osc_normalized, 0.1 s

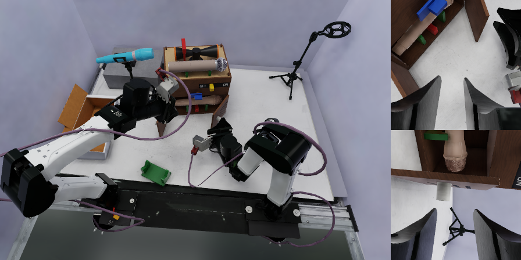R 327 -106 93, 92 34 -18, 18 2 98, 42. L 288 83 222, 64 -63 -43, -69 -72 3, 24. Camera -188 -13 849, 53 2 -85, 7 -100 2

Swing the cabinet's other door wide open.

[-0.026, -0.007, 0.014, 0.035, 0.036, -0.008, 0.03, 0.025, -0.039, -0.033, -0.008, 0.006, -0.005, 0.66]
